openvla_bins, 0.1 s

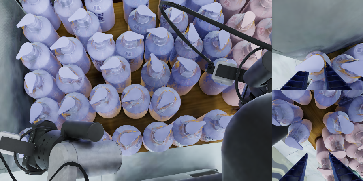R 267 15 744, -1 20 98, 37 -91 19, 53. L -276 130 774, -69 0 72, 21 -96 20, 34. Camera 978, 0 -20 -98

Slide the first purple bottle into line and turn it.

128 128 128 128 128 128 131 129 133 127 127 126 118 0
